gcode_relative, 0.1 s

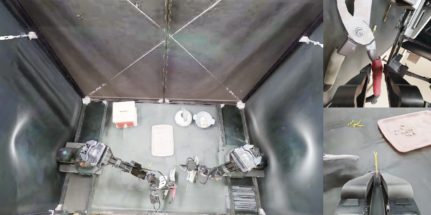R -36 -117 25, 29 80 -52, 94 -34 0, 3. L -169 -69 79, -27 -82 -50, 17 -55 82, 19. Camera -215 21 1247, 44 -1 -90, 2 -100 2

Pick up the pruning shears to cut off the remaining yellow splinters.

T1 G91 G1 X0.1 Y0.6 Z0.4 A0.1 B0.1 C-0.1 S0.0
T2 G91 G1 X0.0 Y0.0 Z0.0 A0.0 B0.0 C0.0 S0.0
